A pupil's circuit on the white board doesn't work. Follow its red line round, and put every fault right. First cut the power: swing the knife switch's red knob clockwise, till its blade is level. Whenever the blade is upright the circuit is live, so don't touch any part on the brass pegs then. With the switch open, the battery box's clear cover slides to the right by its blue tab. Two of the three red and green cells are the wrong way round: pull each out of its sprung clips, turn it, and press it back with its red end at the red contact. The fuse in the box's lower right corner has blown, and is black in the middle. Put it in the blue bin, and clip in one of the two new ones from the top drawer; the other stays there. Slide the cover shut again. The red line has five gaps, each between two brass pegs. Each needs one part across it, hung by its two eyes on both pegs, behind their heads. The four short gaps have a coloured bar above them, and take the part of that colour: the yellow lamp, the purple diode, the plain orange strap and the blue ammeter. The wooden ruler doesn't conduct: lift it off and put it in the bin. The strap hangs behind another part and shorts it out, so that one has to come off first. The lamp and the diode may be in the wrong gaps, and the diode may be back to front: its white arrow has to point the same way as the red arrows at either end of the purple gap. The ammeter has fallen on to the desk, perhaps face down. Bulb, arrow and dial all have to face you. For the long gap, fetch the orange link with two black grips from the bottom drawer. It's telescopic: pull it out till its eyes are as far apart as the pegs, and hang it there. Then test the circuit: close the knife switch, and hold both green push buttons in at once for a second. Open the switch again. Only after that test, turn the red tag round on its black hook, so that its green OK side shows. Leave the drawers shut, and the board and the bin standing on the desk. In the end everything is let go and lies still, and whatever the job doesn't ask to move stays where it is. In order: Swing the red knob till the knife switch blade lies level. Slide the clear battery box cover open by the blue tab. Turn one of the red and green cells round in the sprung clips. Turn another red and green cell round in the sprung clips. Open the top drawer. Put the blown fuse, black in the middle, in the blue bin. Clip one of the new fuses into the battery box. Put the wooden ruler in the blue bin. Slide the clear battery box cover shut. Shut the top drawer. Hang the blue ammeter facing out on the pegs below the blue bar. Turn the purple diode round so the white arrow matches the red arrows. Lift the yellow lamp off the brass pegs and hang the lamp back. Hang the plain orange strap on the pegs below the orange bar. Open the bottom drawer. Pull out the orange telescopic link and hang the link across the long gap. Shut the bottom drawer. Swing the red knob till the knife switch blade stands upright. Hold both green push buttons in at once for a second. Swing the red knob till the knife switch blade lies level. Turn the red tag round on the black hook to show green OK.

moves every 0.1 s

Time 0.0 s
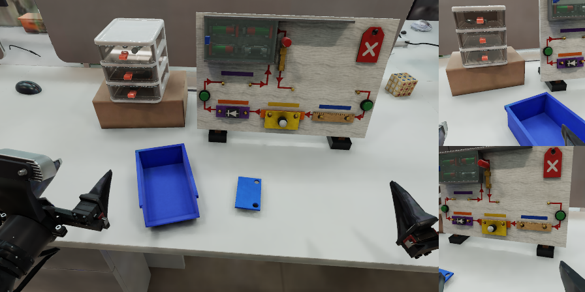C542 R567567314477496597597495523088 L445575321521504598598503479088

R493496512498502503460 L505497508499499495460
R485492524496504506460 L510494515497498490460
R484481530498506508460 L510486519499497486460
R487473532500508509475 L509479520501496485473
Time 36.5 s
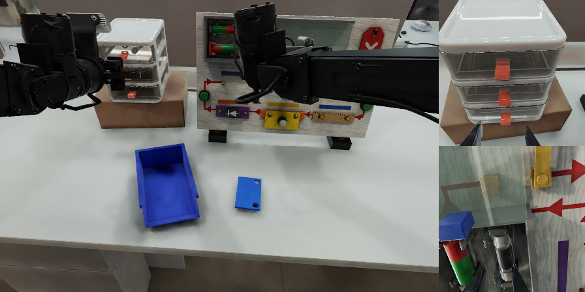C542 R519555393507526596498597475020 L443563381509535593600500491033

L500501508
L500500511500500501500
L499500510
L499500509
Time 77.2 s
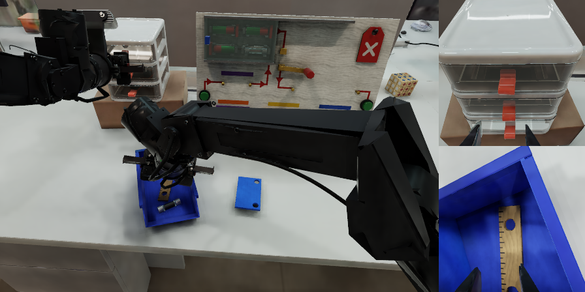C542 R466606351477585547597525501030 L442564387503535593600502496034

R500470499
R500462499
R507461498502499502531
R514462497504499503531
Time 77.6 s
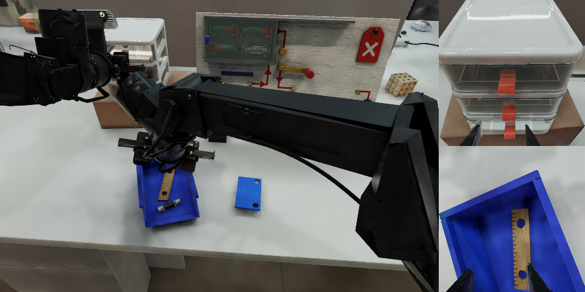C542 R467594350476585547597526502050 L442564387503535593600502496034

R515463499505498504518
R521471502508497507500
R530482501510496509500
R528486502511497509500
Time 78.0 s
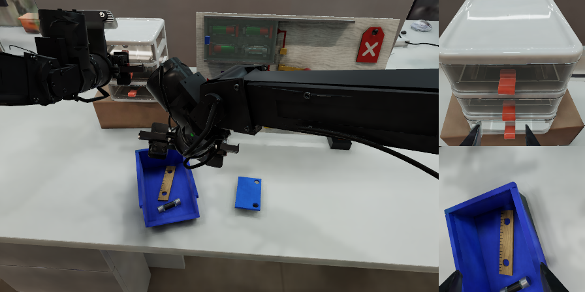C542 R478587348470580552595531508059 L442564387503535593600502496034

R526483504513496511500
R528483502514495512500
R524484502512496511500
R523483504512496511500 L511506492497501500535
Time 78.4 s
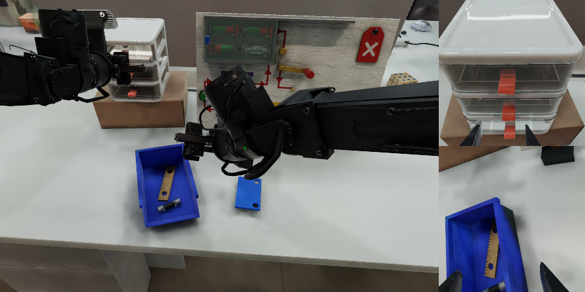C542 R490584348459568561590539517059 L443564387503535593600502496040

R524485502512496510500 L523511484494501500535
R527485501512495510500 L530516479491502500521
R516486502509497508500 L518513485493500500500
R515486501509497508500 L516514485493500500500
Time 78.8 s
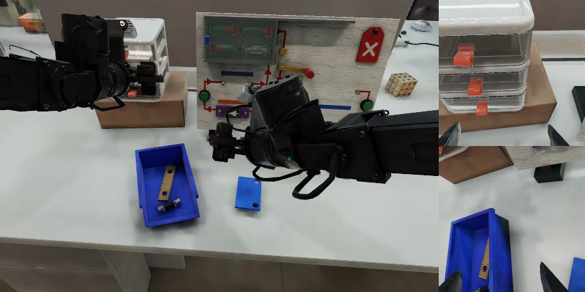C542 R499581347452558566586544524059 L452567381505541591600502493068

R521488499510496509500 L521516482493500501500
R529487500511496509500 L528519479491501501500
R518487502509497507500 L518514486493500500500
R516486500510496507500 L515513485493499500500
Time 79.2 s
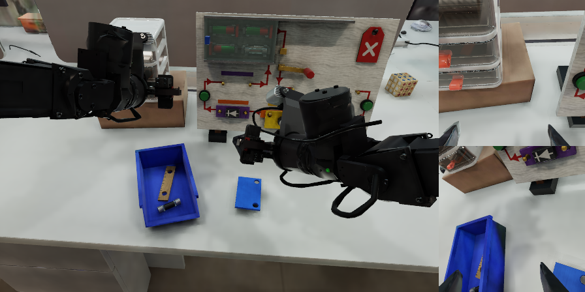C542 R508579346445547569581549532059 L461571374506549587600502492068

R521488498511496508500 L520515482493499500500
R529487500512496509500 L528518478491501501500
R517487500509497507500 L517514485493500501500
R516486499509496507500 L515514485493499501500
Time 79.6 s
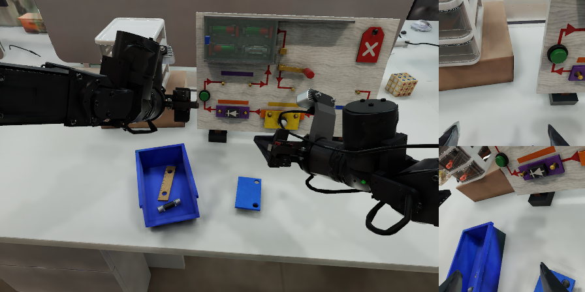C542 R517576345439535571576551540059 L469576367507555583600502490068

R522487497511496508500 L520515483493499501500
R530488498512496509500 L528518479491501501500
R518488498510497507500 L517513487493500500500
R516486498510496507500 L515513487493499501500
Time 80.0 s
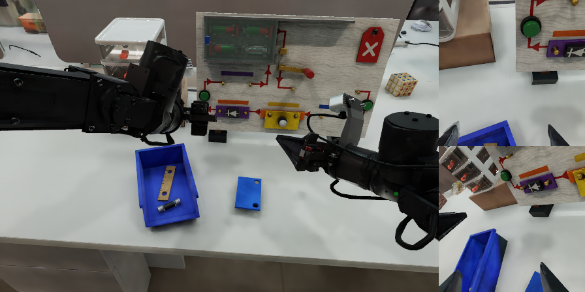C542 R527574344435523572571553547059 L477579361508561579599502489068

R523487497511496508500 L520515483493499501500
R530487497512496508500 L528519478491501501500
R518489497509497506500 L517514486493500501500
R517489496509496506500 L515513487494499501500
